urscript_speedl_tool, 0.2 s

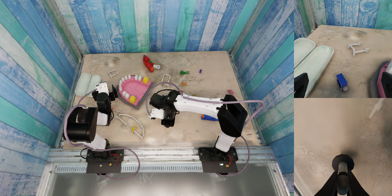R 97 862 339, 2 100 -2, 21 2 98, 12. L -272 817 547, -21 23 95, 98 0 21, 91. Camera 924, -2 86 50, 100 2 0

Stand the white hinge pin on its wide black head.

speedl(in_tool([0.001, -0.014, 0.021, 0.03, -0.02, -0.02]), a=5) # right
rq_move(255) # right
speedl(in_tool([0.000, 0.000, 0.000, 0.00, 0.00, 0.00]), a=5) # left
rq_move(0) # left
